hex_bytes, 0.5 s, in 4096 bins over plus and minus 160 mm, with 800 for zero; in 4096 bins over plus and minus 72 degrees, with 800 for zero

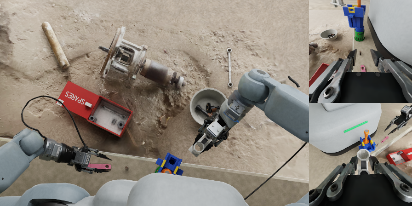R 149 1208 104, -50 68 -54, -74 0 67, 34. L -171 1321 48, 83 51 -21, -23 -3 -97, 41. Camera 1551, 0 98 21, 100 0 0

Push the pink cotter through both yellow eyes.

B50A3C67B9308206F6FFF2B88E74558ED65D77295F
